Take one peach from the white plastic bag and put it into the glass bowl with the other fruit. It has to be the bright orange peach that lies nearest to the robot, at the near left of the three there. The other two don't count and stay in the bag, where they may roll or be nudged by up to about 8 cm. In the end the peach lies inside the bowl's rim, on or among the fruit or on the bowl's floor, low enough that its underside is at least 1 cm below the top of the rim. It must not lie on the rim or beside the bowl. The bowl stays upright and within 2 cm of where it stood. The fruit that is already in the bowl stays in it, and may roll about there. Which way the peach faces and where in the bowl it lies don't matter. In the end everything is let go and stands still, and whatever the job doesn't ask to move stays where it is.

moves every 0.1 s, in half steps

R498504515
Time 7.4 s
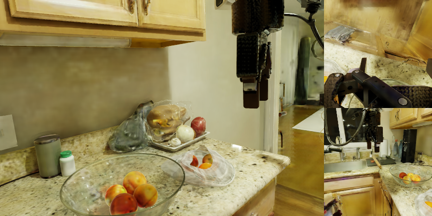C511 R538522340500600495446496416087e639437281

R496510532
R491522573
R487534612
R483546649503496499500
R480556670
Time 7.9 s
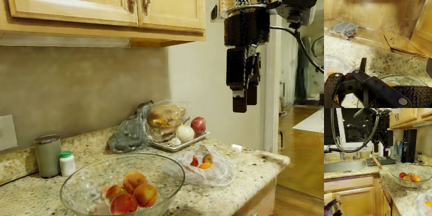C511 R537527354499600496445496416087e632436286

R476564677504496497500
R473568678504496497500
R472576677505494496500
R474580673505494496500
R472590668504494497500
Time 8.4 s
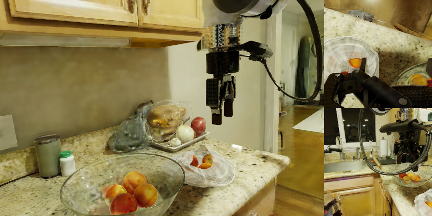C511 R534540383500600498446498416087e613435302

R472598663504496497500
R472606643
R475612626
R477606595
R480598572
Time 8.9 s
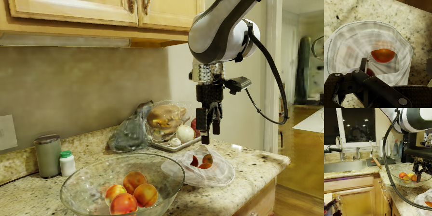C511 R532561405502600499447500415087e595442317

R483572546
R488550530
R489524519
R492506514502496505500
R493496512502496505500
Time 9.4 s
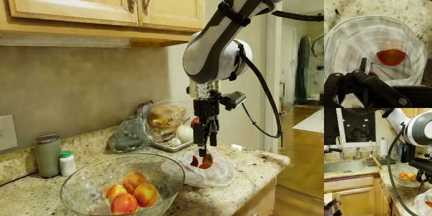C511 R531570409503600499447501415087e589447323

R494494510
R495494509
R496496507
R497496505
R498498503
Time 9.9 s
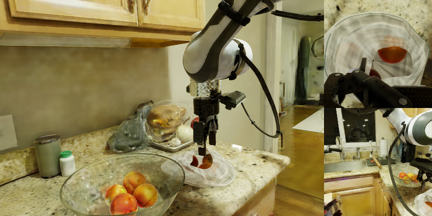C511 R531569410501600500448500415087e589447323

hold
hold
hold
hold
hold
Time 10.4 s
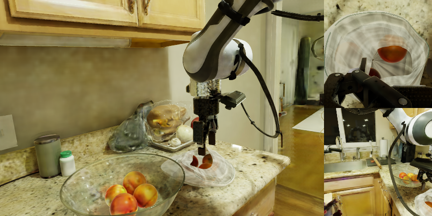C511 R530569410500600500449500414087e589447323

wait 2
R499512497
R497524496
R497548496
R498568495
R502578497
R505578496
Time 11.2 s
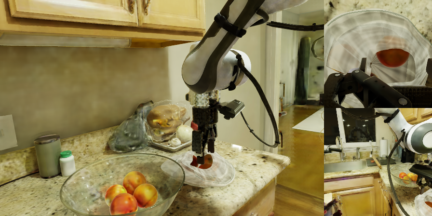C511 R529577410500600500448500414087e586449325

R505566496
R505556496
R505544496
R505536496
R505528496
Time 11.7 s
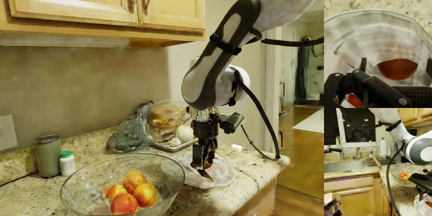C511 R529586410500600500448500415087e583453329

R505522496
R503514495
R503512495
R503508495500500500460
R503508495500500500460
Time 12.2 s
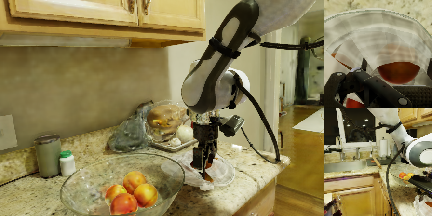C511 R529588410500600500448500415084e582453329

R505508496500500500460
R505508496500500500460
R505506496500500500460
R505506496500500500460
R505506496500500500460
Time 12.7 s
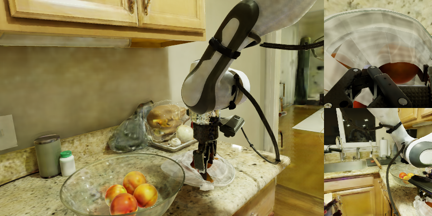C511 R529588410500600500448500415056e582453329

R505506496500500500460
R505506496498500499460
R505506496
R505498496
R505490496
R505468496
R505446496
R501414494
R502382492
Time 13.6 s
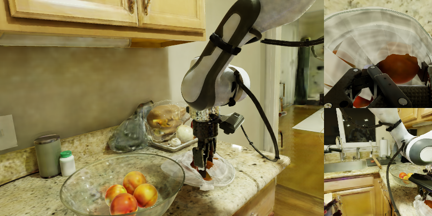C511 R528584410499600499448499415056e584452328

R492350486
R483330481
R456334464
R430348449501504494490
R403384432502504492490
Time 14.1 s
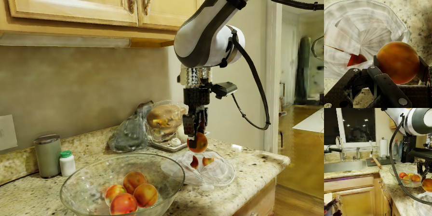C511 R520559405497600499450497414056e590445320

R385416424502504492490
R374452422502504492490
R370474425500506491490
R369496431501506489490
R368512437503506490490
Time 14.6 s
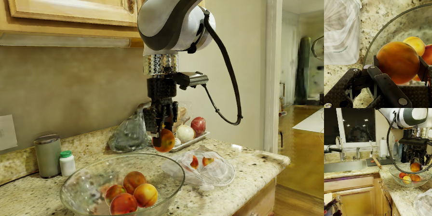C511 R495552387497600498451496413056e585446316

R375528448503506490490
R384538453503506490490
R407544469503506490490
R427546482505506491490
R452538496505506491490
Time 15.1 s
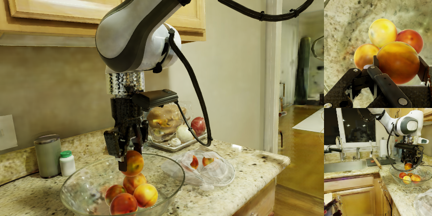C511 R476562376499600497451496413056e573454318

R469526506507506492490
R481510513507506495490
R488496514507506495490
R490488513506506497490
R493484512506506497490
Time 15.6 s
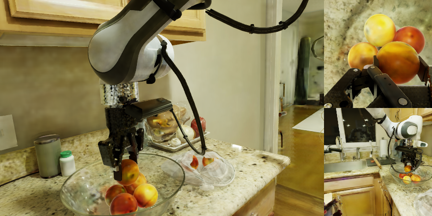C511 R473566376499600497451497413056e570457319

R494484510506506497490
R497486510506506497490
R496488507505504496490
R499492502503504495490
hold
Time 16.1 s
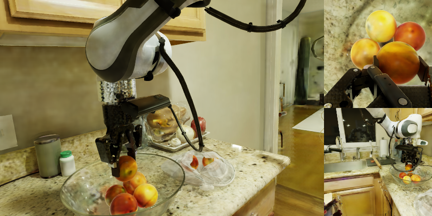C511 R472564377500600499448500414056e569457319

hold
R503502502
R505502503
R503502502
hold
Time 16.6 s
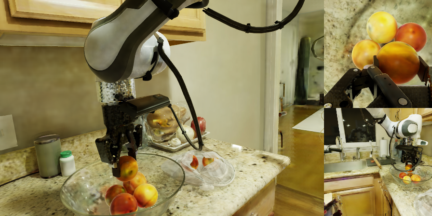C511 R473564377502600499448500415056e569457318

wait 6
R503504499
R505510498
R505512498
R508516498
R508520498
R508520498501498503490
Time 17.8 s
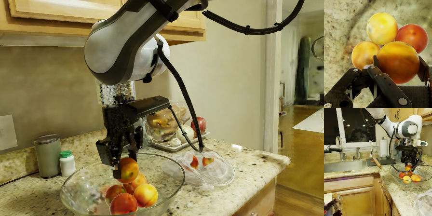C511 R473565377502600499448501415056e569458319

R508522498
R506524497
R505522498
R505522498
R503524499502498505490
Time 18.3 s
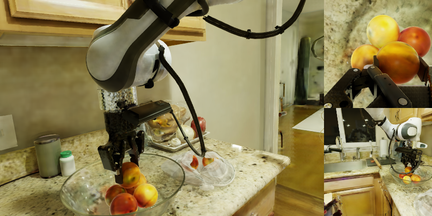C511 R474568377503600499448501415056e568458319

R503522499501498507490
R503522499501498507490
R504524497500498504490
R502520497
R501522498500498504490
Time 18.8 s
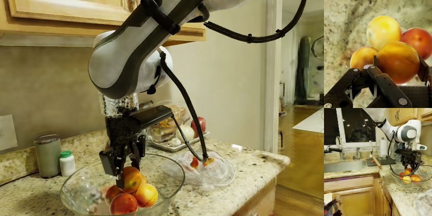C511 R474571377503600500448501415056e568459319

R501524498499498506490
R501524498499498506490
R502520497499498506490
R503518495
R503516495
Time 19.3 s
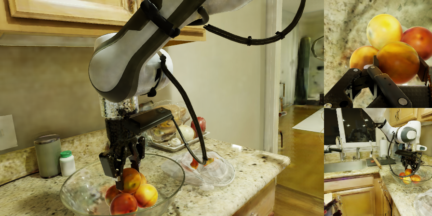C511 R474572377502600500448501415056e567459319

R505516496
R505516496
R506514494
R500500500500500500490
R500500500
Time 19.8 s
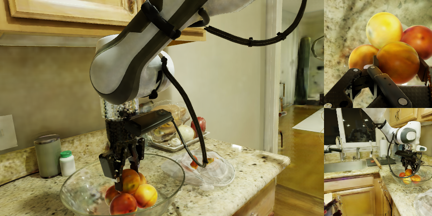C511 R473573377500600500448500415056e567459319

hold
hold
R500500500500500500531
R500498500500500500531
R500498500500500500531
R500496500500500500524
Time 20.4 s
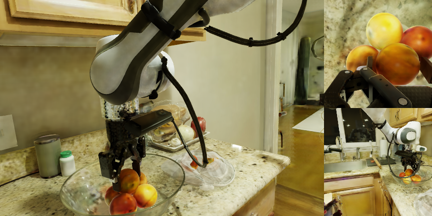C511 R473573377500600500448500415076e567459319

R500486500500500500515
R500476500500500500506
R503448499
R506420497
R518392489
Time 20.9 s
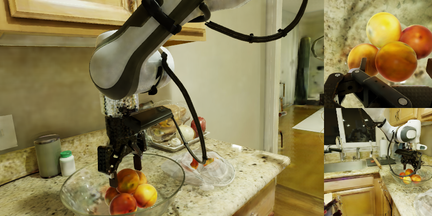C511 R473569377500600500448500415087e569458319

R528376483
R539388480
R548406476
R548436476
R544458479
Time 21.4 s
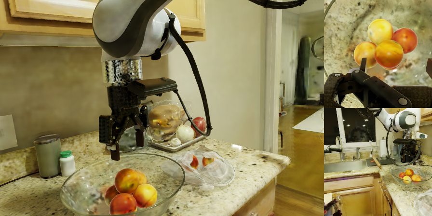C511 R477553375499600500448499414087e576451315

R534476485
R525484489
R518488492
R515488494
R512486495
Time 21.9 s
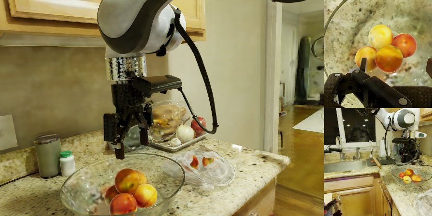C511 R480552373500600500449499414087e578449314

R509484496
R507488495
R505492496
hold
hold
